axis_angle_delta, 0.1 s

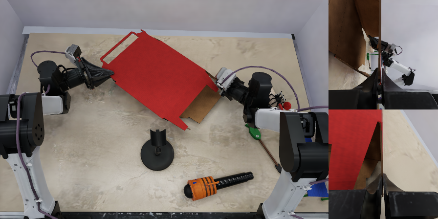R 501 -217 49, 72 62 -33, 69 -55 47, 2. L 487 178 115, 49 -87 -2, 4 0 100, 2. Camera 13 10 862, 41 -3 -91, 0 -100 3

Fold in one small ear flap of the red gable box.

right position: -0.3 -0.6 -0.1; rotation: 0.54 0.83 -0.15 6.5; gripper: 0.0
left position: 1.2 -0.7 0.8; rotation: 0.08 -0.94 -0.34 1.7; gripper: 0.0
